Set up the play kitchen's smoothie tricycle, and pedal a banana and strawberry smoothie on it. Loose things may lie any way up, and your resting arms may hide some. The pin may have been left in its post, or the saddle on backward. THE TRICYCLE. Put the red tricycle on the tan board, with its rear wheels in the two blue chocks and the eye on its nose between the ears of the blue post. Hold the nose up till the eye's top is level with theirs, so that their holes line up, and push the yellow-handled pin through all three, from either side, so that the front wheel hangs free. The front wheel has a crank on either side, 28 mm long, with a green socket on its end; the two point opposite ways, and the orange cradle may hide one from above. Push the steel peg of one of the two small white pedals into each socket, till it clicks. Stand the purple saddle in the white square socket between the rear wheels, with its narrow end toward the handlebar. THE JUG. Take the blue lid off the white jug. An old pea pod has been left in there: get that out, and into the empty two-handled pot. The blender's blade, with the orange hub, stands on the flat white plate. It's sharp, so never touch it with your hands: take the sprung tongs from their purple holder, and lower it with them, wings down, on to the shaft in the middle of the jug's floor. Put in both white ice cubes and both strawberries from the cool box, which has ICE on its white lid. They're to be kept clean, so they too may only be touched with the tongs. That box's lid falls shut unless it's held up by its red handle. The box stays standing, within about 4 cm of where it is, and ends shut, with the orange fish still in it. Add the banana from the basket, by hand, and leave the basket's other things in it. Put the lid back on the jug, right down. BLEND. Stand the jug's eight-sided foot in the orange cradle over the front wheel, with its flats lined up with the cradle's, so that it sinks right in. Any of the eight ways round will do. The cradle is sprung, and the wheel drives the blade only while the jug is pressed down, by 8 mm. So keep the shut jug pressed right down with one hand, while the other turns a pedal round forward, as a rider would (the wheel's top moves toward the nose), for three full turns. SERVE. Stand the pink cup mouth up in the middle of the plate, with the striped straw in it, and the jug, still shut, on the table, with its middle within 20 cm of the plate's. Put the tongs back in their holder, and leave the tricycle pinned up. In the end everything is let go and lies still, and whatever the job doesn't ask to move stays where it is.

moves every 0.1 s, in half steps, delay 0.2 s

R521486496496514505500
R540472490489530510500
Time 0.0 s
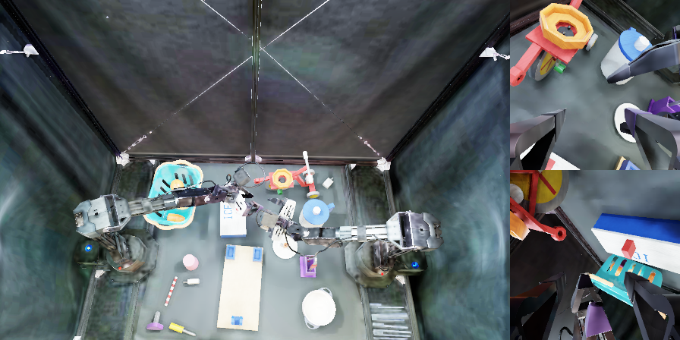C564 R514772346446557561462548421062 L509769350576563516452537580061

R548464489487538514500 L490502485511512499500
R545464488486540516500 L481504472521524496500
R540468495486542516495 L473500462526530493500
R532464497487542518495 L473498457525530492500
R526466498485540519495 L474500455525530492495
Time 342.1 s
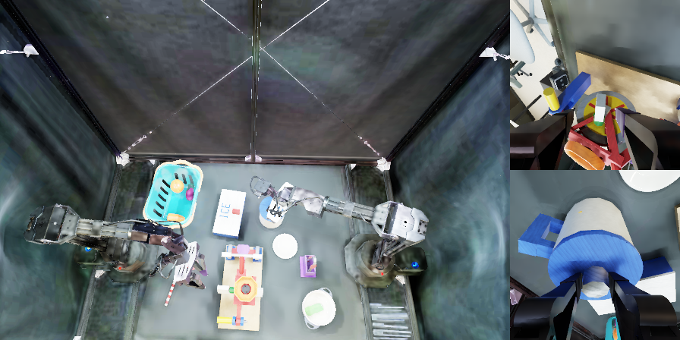C564 R522781348477596515449501414027 L463773280542576450492449414042

R506522499 L502506499
R508524498 L501506497
R508524498 L502508499
R508524498 L502506499
R508522498 L502506499
R509522500 L502508499
R506520499 L501506497
R506520499 L502506499
R506518499 L502506499
R506520499 L502506499
R506520499 L502508499
R507520501 L502506499
R507518501 L501506497
R506518499 L502504499
R506518499 L500504500
R507520501 L502504499
R507518501 L502504499
R506520499 L499506498
R506520499 L502504499
R507520501 L499504498
R507520501 L502504499
R507520501 L500506500
R507518501 L502504499
R504512500498500496519 L501504497
R502506499499500498519 L499504498
R504510498499500498516 L500504500
R504512498 L502504499
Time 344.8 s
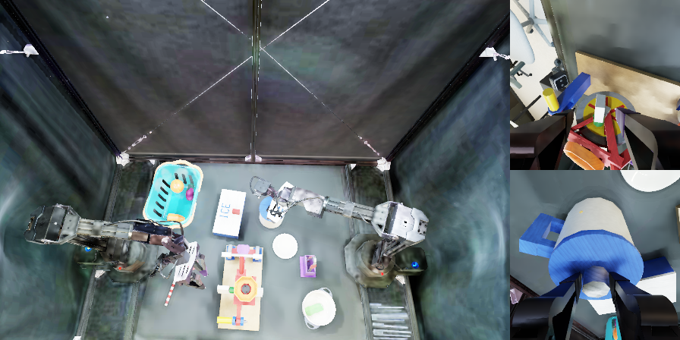C564 R522781349477596516450502414034 L463774280542576450492449414042

R504514495 L502504499
R504512495 L502504499
R503510496 L501504497
R504512495 L502504499
R504510495
R504512495
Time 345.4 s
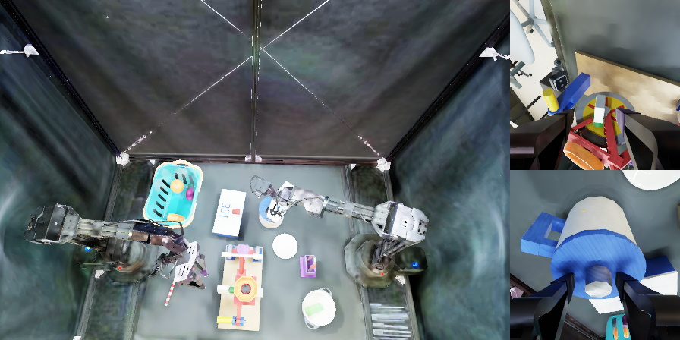C564 R522781349476596516450502414043 L463774280542576450492449414042

R504512495
R503510496
R505512497
R504512495
R505512497
R505512497
R512472492497502499500
R520432492497506499500
R521430498491518500500
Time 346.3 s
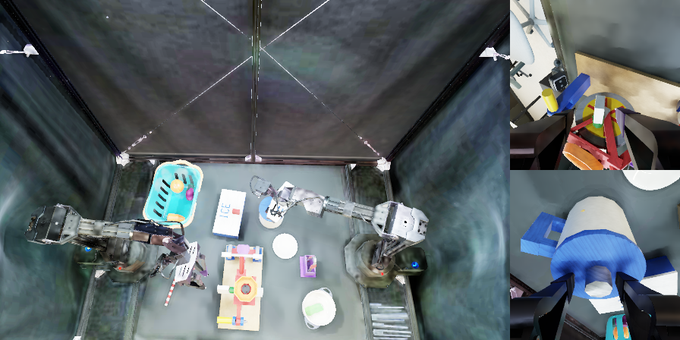C564 R522781349477596516450502414043 L463774280541576450492449415042

R513444507484532504500
R512470514479540502500
R511478521479542502500
R510486520478540500500
R512492519478540500500
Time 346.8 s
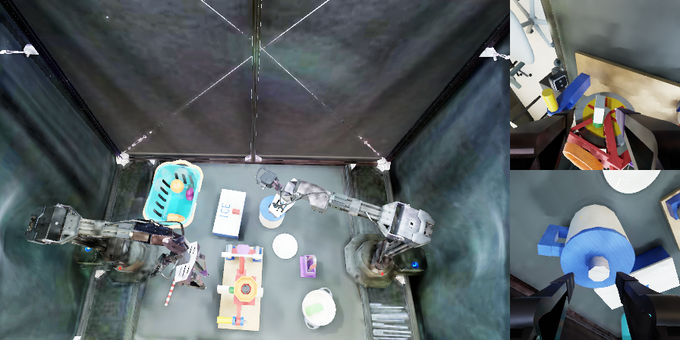C564 R526772348480598510435494425043 L463774280541576450492449415042

R512494519478542500500
R510494520478542500500
R510496520478540500500
R512498519478540500500
R512500519478540500500
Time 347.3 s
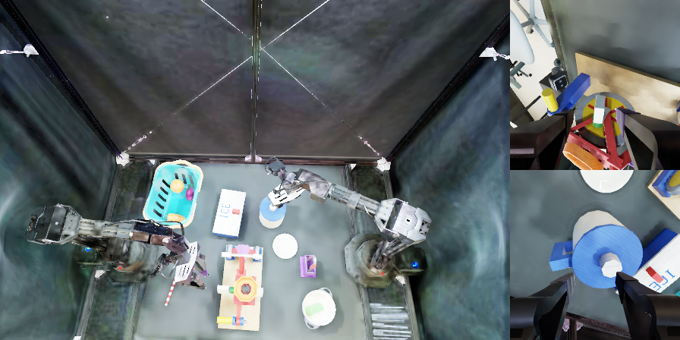C564 R529771350483598499415484450043 L463774280541576450492449415042

R512500519477540499500
R510498520478540500500
R510500520478540500500
R510502520478540500500
R510500520478542500500
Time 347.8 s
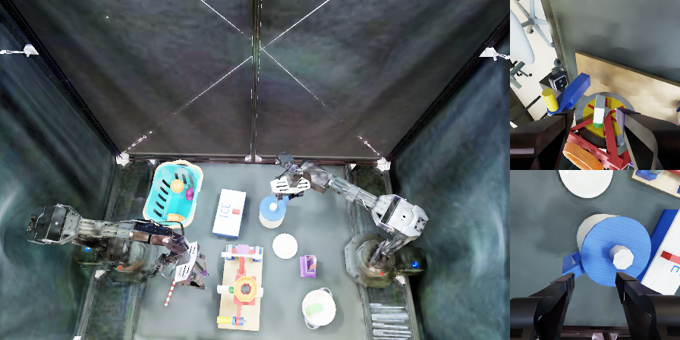C564 R532772353482598488404480482043 L463774280541576450492448415042

R512500519478542500500
R512500519478540500500
R512502519478540500500
R511504517478540500500
R513506516477540499500
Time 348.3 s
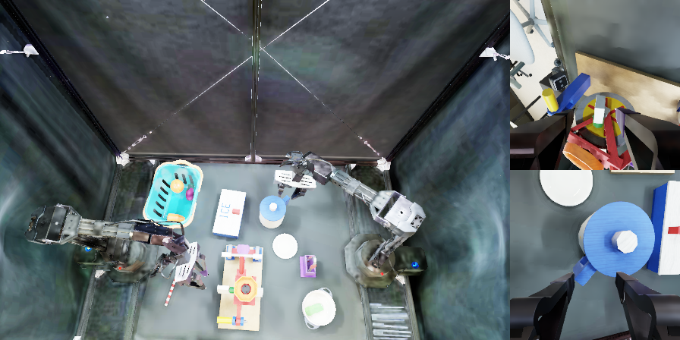C564 R535774356478595478403481516043 L463774280541576450492448415042

R515510515477540499500
R515514515477540499500
R516518514475540499500
R516518514475540499500
R515518512477536499500
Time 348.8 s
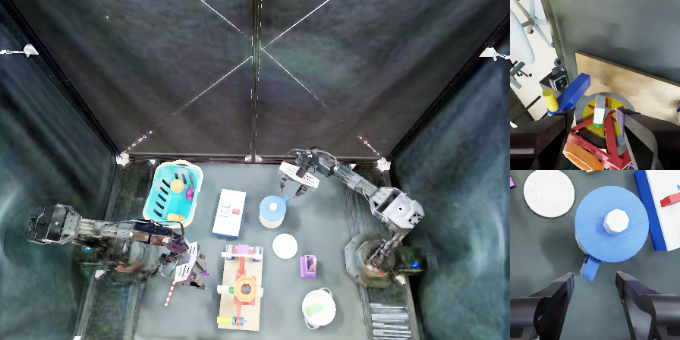C564 R537775359470591471413486547043 L463774280541576450492448415042

R512514510484528499500
R510514506487522500500
R507516505487520500500
R510518506486520498500
R511518508488520499500
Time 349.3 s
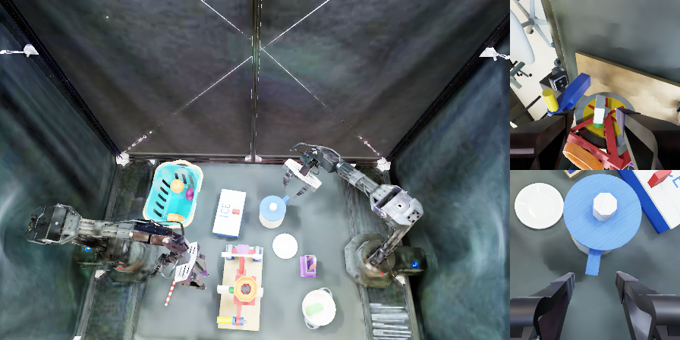C564 R538778361464587467425494566043 L463774280541576450492448415042

R509514504491516500500
R506508503493510499500
R504504500496504500500
R504504500
hold
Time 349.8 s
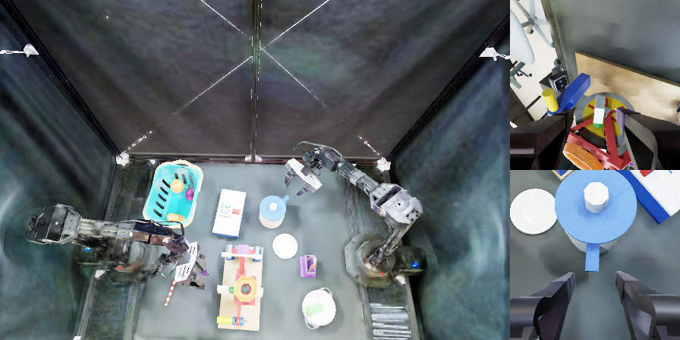C564 R539780362461586466432498574043 L463774280541576450492448415042

hold
R504502500
R504500500
R504502500
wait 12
R491518491
R485534483
R479540482
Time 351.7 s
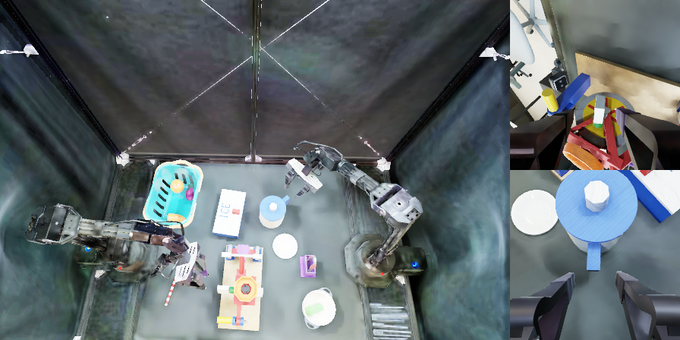C564 R540781362460585466433499575043 L463774280541576450492449415042

R479536482
R483528484
R486524487
R487520489
R488516490
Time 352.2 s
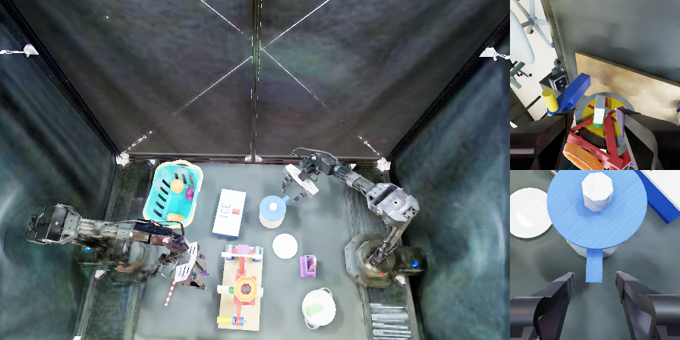C564 R537788360460585466434499575043 L463774280541576450492449415042

R490516489
R491514491
R491508491
R495504494
R497500499500500500500
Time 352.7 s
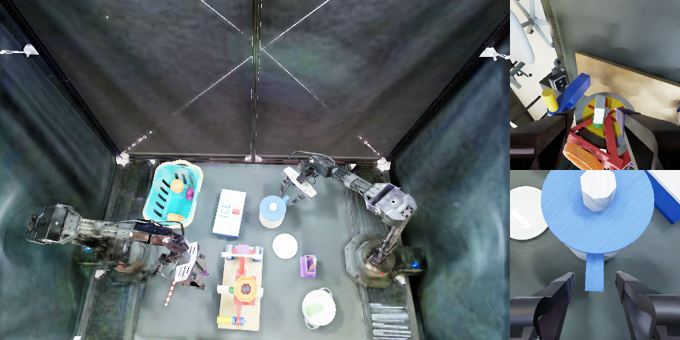C564 R536791359460585466434499575043 L463774280541576450492449415042

R498498501
R498498501500502500460
R496498502501502502460
R497500499500500500471
R499498503500502500484
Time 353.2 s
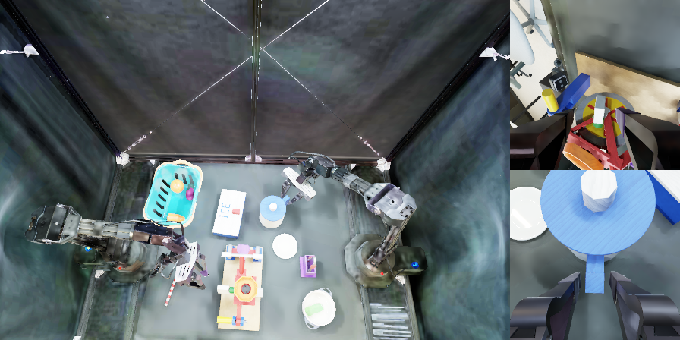C564 R536791358460585466434499575024 L463774280541576450492449415042

R498498501500500500484
R498500501500500500484
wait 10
R500472500
R502448499
R502416490
R502390481
R507380461
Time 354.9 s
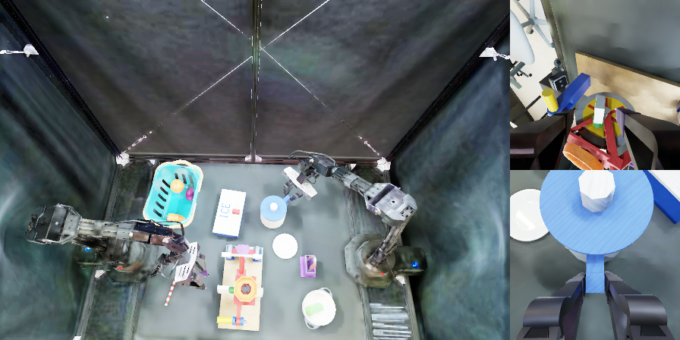C564 R537788358462585464434502576017 L463774280541576450492449415042

R510380441
R512382428503496505490
R510384425503496505490
R513386426
R513384426
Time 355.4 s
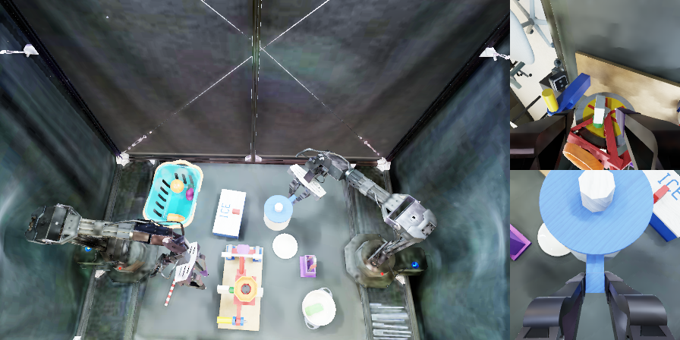C564 R540766348461585465435502576017 L463774280541576450492449415042

R515386425
R514388423
R508394419
R502398413
R492416414500496504490
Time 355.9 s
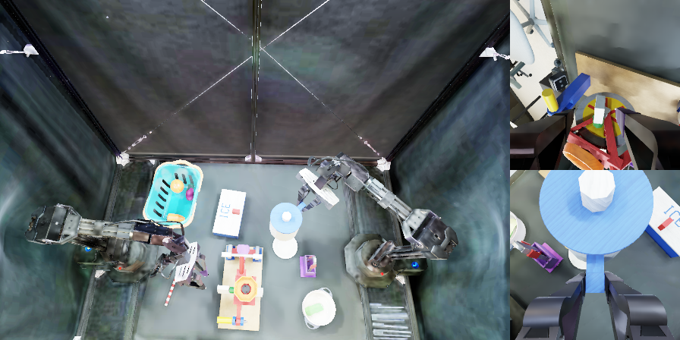C564 R543744333461585465435501576017 L463774280541576450492449415042

R482434417500494504490
R477450426
R469460428
R462468427
R458474427
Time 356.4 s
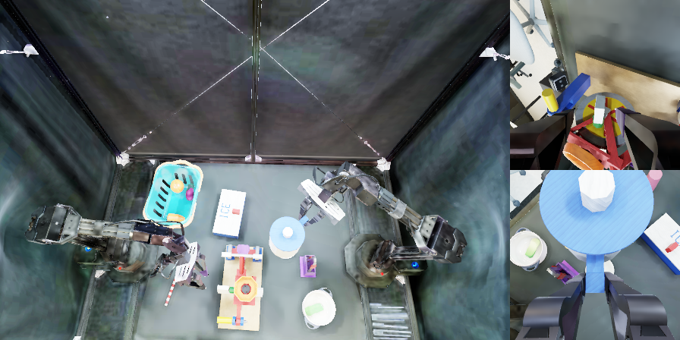C564 R541730316461585465435501576017 L463774280541576450492449415042

R453482427
R448488430
R446492431
R444498432
R442504436
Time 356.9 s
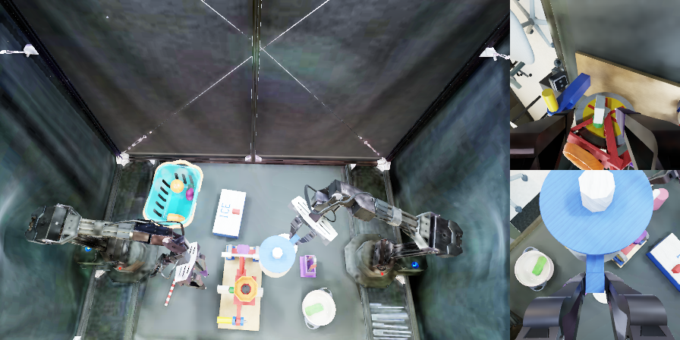C564 R532727301461585465434501575017 L463774280541576450492449415042

R447504446
R449512459
R452520469
R453522475
R468510483
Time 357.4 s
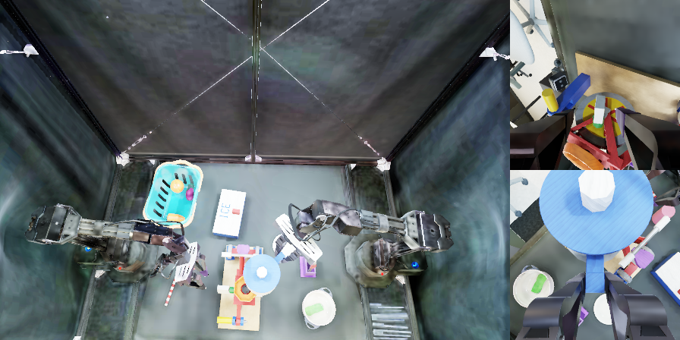C564 R521731290461585465434500575017 L463774280541576450492449415042

R475508486
R477506490
R477506490
R480506488
R483504489
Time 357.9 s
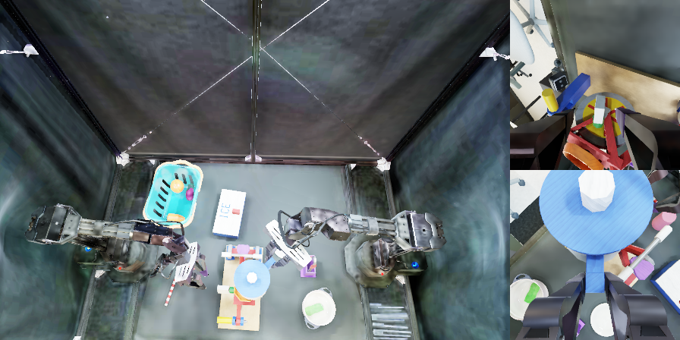C564 R515736287461585466434500575017 L463774280541576450492449415042

R485502488
R485502488
R486502489
R488500490
R494496492
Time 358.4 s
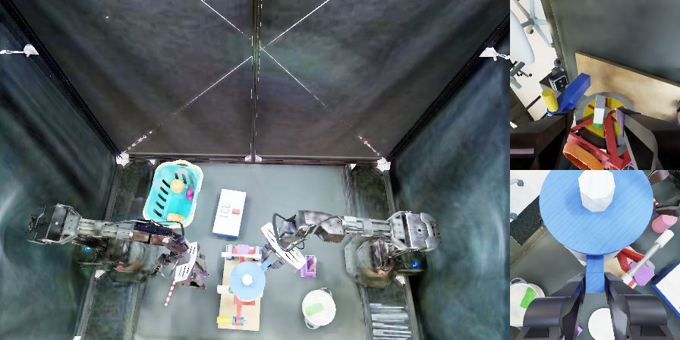C564 R512739286461585466434500575017 L463774280541576450492449415042

R496494493
R496494493
R496492493
R496492493
R498492492
R497492495
R497492495
R499492494
R499492494
R499490494
R498492496
R498490496
R499492494
R499492494
R499492494
R499492494
R498492496
R500492496
R498492496
R498492496
R500492496
R500492496
R500492496
R500492496
R500492496
R498492496
R500492496
R500492496
R500492496
R500492496
R500492496
R499492498
R501494497
R499492498
R499492498
R500502500496498505490
R503506501493498508490
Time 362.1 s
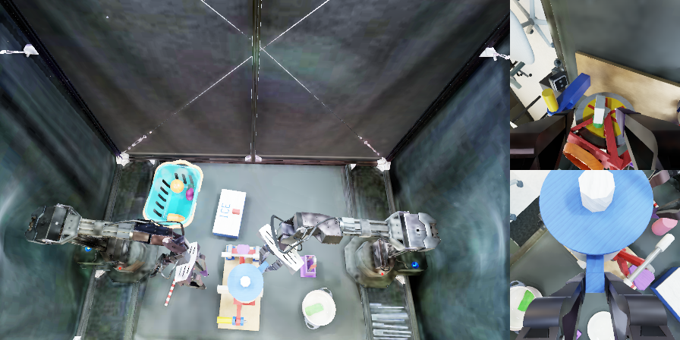C564 R511739285461585465434500575017 L463774280541576450492449415042

R503508505494500505490
R505510509
R504512507
R505516504
R505512504
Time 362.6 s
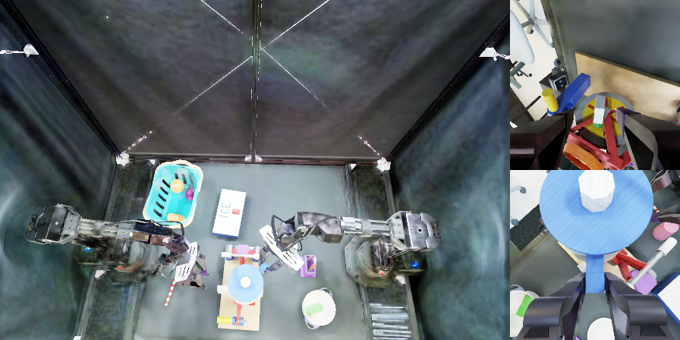C564 R510741285458583462433500574017 L463774280541576450492449415042

R505508504
R505504504
R504500503
R504504503499500498490
R504502500
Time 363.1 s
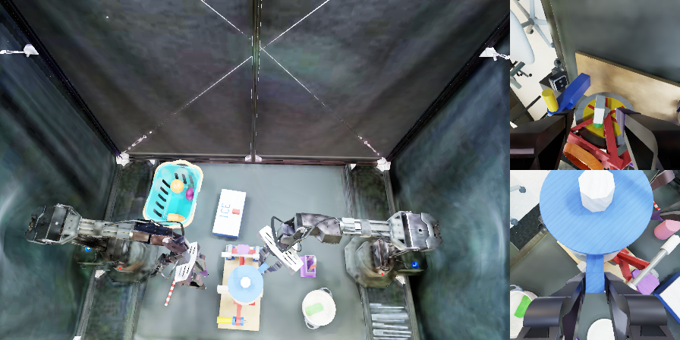C564 R510743285458583462433500574017 L463774280541576450492449415042

R504502503
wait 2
R502514504
R501524506
R501528506
R500526509
R501524506
R501522506
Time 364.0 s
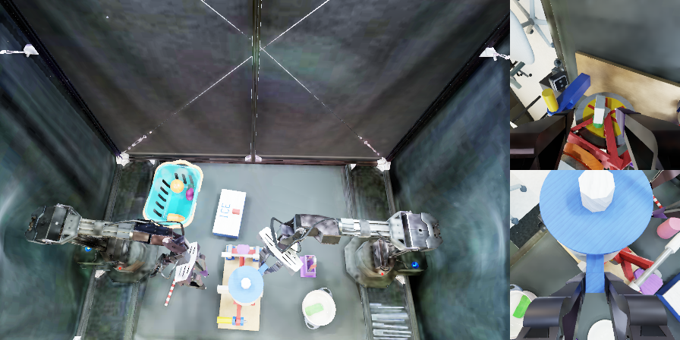C564 R511746285459583462432501574017 L463774280541576450492449415042

R502522504
R502520504
R502512504
R502514504
R501510502
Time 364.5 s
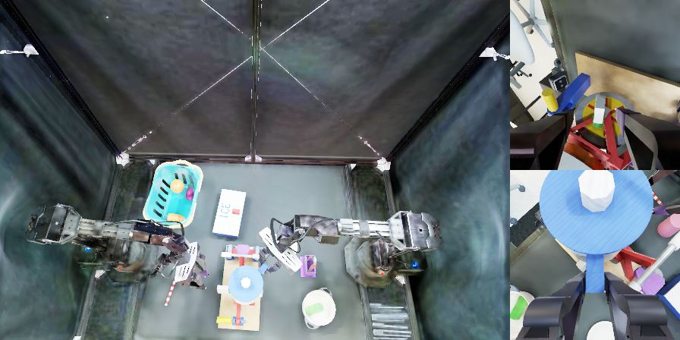C564 R511749285458582462433500574017 L463774280541576450492449415042

R501508502
R501508502
R501510502
R501510502
R500508500
R503508501
R501508502
R501510502
R501510502
R501510502
R501508502
R501510502
R501510502
R501508502
R501510502
R501510502
R501510502
R500508500
R501508502
R501508502
R500506500501500497521
R500502500502500499521
R503504501502500499518
R501504502
hold
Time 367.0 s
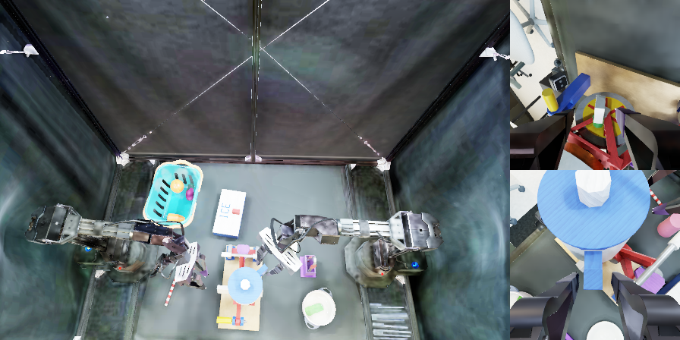C564 R510749285458582462433500574035 L463774280541576450492449415042

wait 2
R502506499
R502502499
hold
R504502498
hold
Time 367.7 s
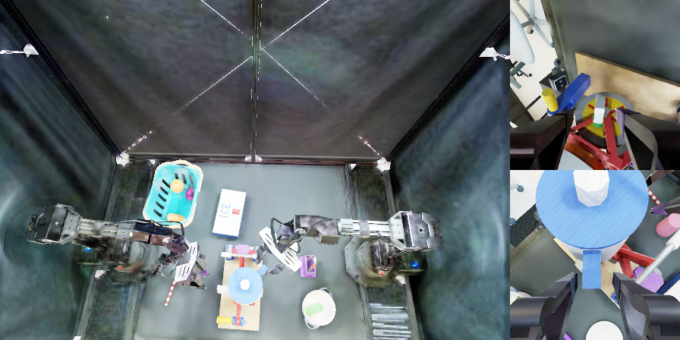C564 R510749285458583462433500574037 L463774280541576450492449415042

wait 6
R510478511 L529500499
R522454520 L558500499502502499500
R521444527 L569498498
R501430515504502500500 L546496498
R482424496507500496500 L521494498
R477432485509498495500 L511492499
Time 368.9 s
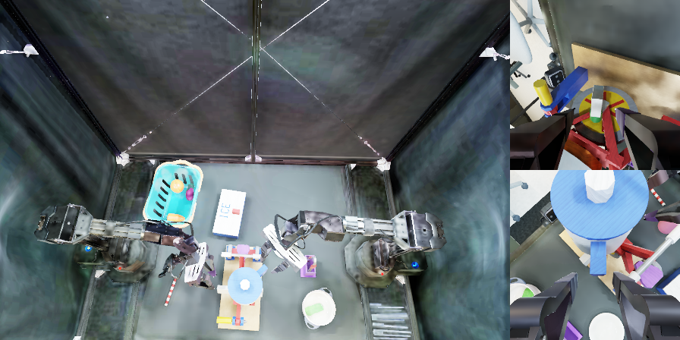C564 R514743287460583462433501574037 L471775280540577451493449414042

R464450469512496492505 L505492497
R453460461514496488505 L506490499
R453466457514496488500 L504492498
R466474470512496492500 L504494498
R470488477508498494500 L504494500
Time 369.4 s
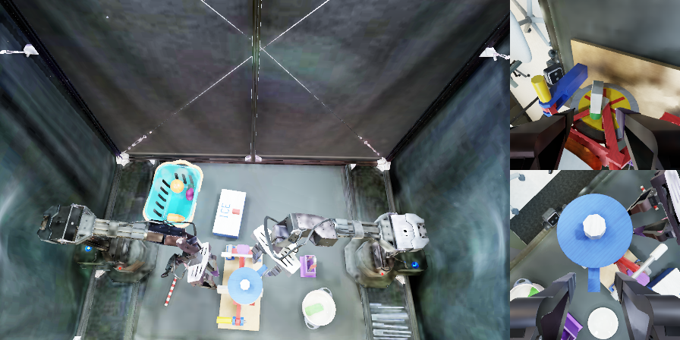C564 R507732282466589468432500573041 L472775280540577451493449414042

R470494482508498494500 L504492498
R472498481508498494500 L504494498
R478498480507498496500 L504492498
R483494484505498497500 L504494500
R486494489 L504494500
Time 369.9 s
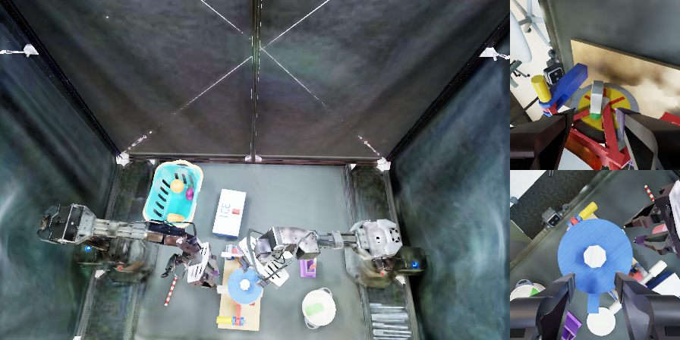C564 R501730276473593473430500572041 L472775280540577451493449414042

R487496493504500498500 L504494498
R486496491504500498500 L504492498
R487496489505500497500 L504494498
R489494492 L504494498
R495494496 L502494499
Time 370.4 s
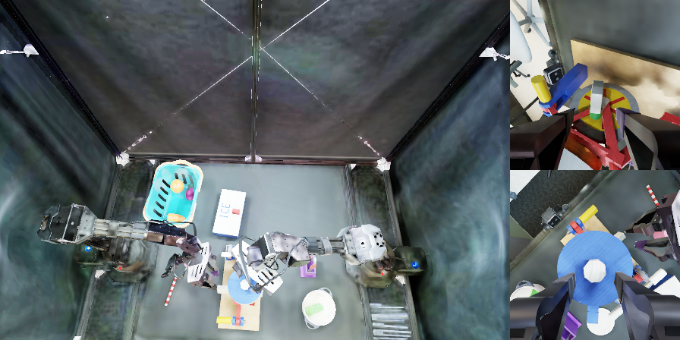C564 R498731273476594476430501571041 L472775280540577451493449414042

R498492501 L504492498
R499492503 L504492498
R497494504 L504494498
R499492503 L504492500
R501494502 L504492498
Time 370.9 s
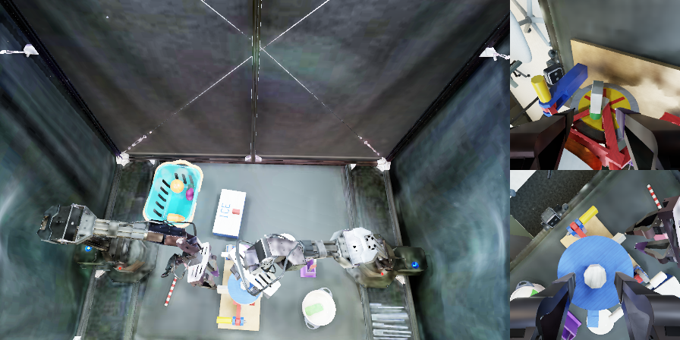C564 R497731272477595477430500571041 L472775280540577451493449414042

R502492504 L504494500
R501492502 L504494498
R502492504 L504492498
R502494504 L504492500
R501492502 L504494498
R500492504 L504492498
R502492504 L504492498
R501492502 L502494499
R499492503 L504492498
R500494504 L504492498
R500494504 L504494498
R499494503 L504494500
R499494503 L504494498
R501494502 L504492498
R501492502 L504494498
R499494503 L504494500
R502492504 L504492498
R502494504 L504494498
R501492502 L502494499
R500494504 L504494498
R502508504 L507512492
R501522502 L512530485500498500500
R502528504 L516538478
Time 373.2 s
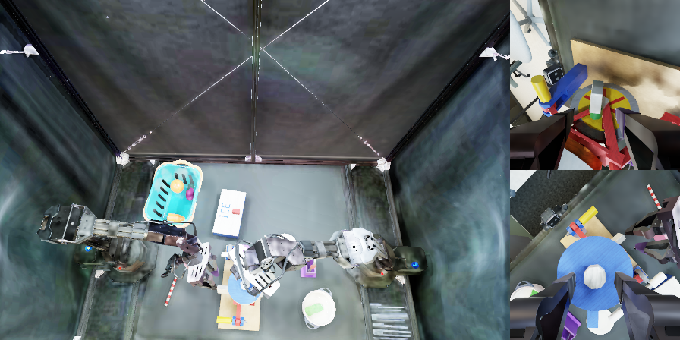C564 R497731272477595477430500571041 L473775280540577451493449414042

R506524503 L511542474
R505520506 L512538476
R505510506 L510532479
R505506506503498501500 L506528481
R504510507 L502516487
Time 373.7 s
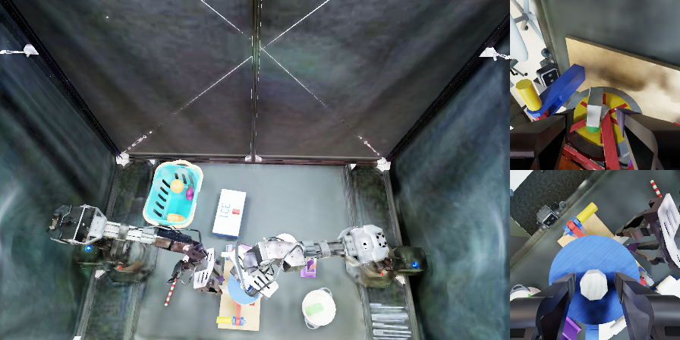C564 R496739272477595477430501572041 L477783276541577451494449414042

R503512510 L498508492
R503514510503500496500 L495502496
R503514510 L495498496
R503520510 L497494495499502498500
R504524512 L500492496
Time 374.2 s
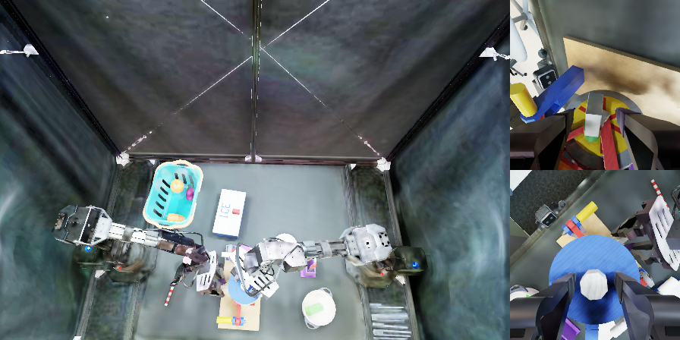C564 R496740272477595477430500572041 L478785275541577451494449414042

R501524511503500494500 L500492496499502498460
R501524511503500494500 L500492496501502497460
R499522512503500494500 L502492495501502497471
R501520511503500494500 L500494496501502497486
R501520511503500494500 L500494496499502498486
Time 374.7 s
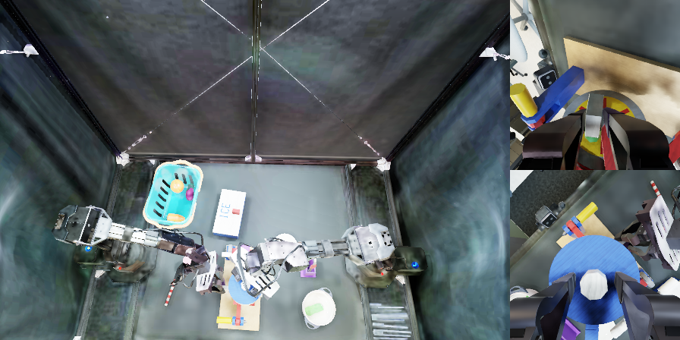C564 R497740272476594477430500572041 L478785275541577451494449414014

R501520511503500494500 L500494496499502498486
R499520512503500494500 L500494496
R501522511503500494500 L500492496
R501520511503500494500 L500492496
R501520511503500494500 L500492496
R499522512503500494500 L500494496
R499520512503500494500 L501492497
R499520512503500494500 L502492495
R501520511503500494500 L500492496
R501522511503500494500 L500492496
R499520512503500494500 L500494496
R501520511503500494500 L501494497
R499522512503500494500 L500492496
R499522512503500494500 L500492496
R499520512503500494500 L500494496
R500526509503500494500 L502492483500500496490
R499530507503500494500 L508490471
R499530507503500494500 L505504461
R500528509503500494500 L504514460
R500530509505500493500 L507522469
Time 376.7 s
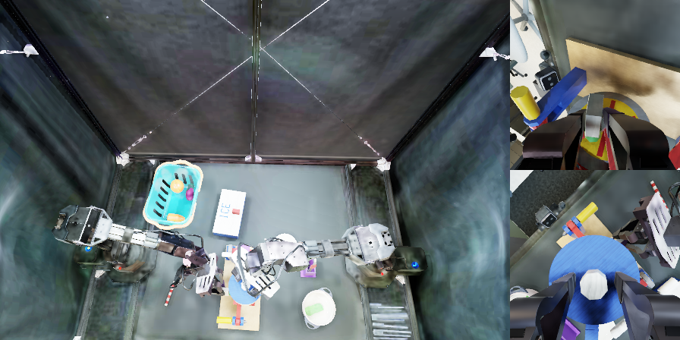C564 R497740272476594477430500572041 L478786272541577451493449414014

R502528508505500493500 L504530478
R500528509503500494500 L506534490
R500528509503500494500 L505536502
R501530506504500491500 L506532515
R502530508504498491500 L506530524
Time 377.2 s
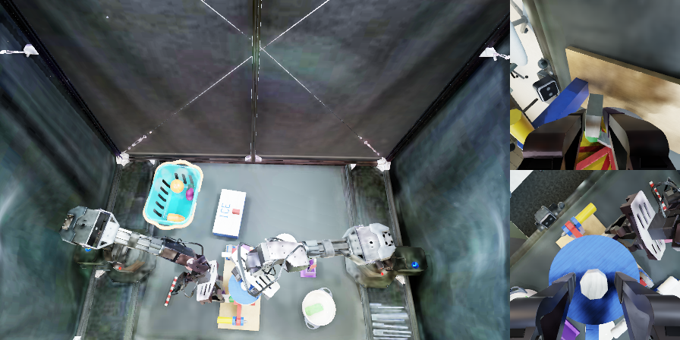C564 R497740272475594477430499572041 L478793268541577451492449414014

R502530508504500491500 L508520537
R501528506503498492500 L507514544
R501530506504498491500 L506502551
R499530507503500492500 L509492556499494498490
R497528508503500494500 L507478553501494497490
